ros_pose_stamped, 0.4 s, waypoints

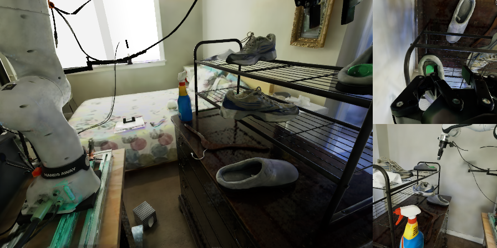R 618 -246 452, 24 -2 -97, -16 99 -5, 52. Camera 266 -548 440, 20 88 -43, 97 -25 -6
pose: {position: {x: 0.6182, y: -0.2460, z: 0.4517}, orientation: {x: -0.081, y: 0.990, z: -0.018, w: 0.118}}
gripper: {position: 0.0520}

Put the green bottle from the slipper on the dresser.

pose: {position: {x: 0.6699, y: -0.2686, z: 0.4724}, orientation: {x: -0.064, y: 0.988, z: -0.042, w: 0.133}}
gripper: {position: 0.0521}
